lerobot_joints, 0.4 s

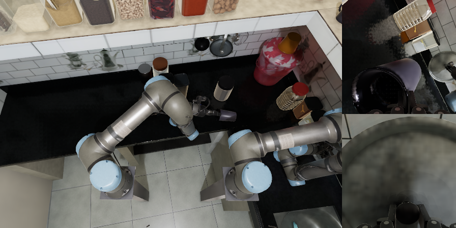R joints 8 -19 117 -253 -90 -2, 221 -918 153, 12 -91 -40, -99 -14 3, 32. L joints 40 -15 91 -228 -127 -47, 452 -278 149, 0 -93 -35, -43 -32 85, 7. Camera -126 43 1276, 46 0 -89, 1 -100 0
{"right_j1.pos": 7.9, "right_j2.pos": -18.6, "right_j3.pos": 116.5, "right_j4.pos": -252.9, "right_j5.pos": -90.1, "right_j6.pos": -1.9, "right_grip.pos": 36, "left_j1.pos": 39.6, "left_j2.pos": -15.3, "left_j3.pos": 91.4, "left_j4.pos": -227.8, "left_j5.pos": -126.9, "left_j6.pos": -47.2, "left_grip.pos": 8}

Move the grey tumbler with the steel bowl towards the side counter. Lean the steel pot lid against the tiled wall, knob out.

{"right_j1.pos": 5.0, "right_j2.pos": -14.9, "right_j3.pos": 107.4, "right_j4.pos": -249.7, "right_j5.pos": -87.0, "right_j6.pos": -0.7, "right_grip.pos": 0, "left_j1.pos": 39.6, "left_j2.pos": -15.3, "left_j3.pos": 91.4, "left_j4.pos": -227.8, "left_j5.pos": -126.9, "left_j6.pos": -47.2, "left_grip.pos": 0}
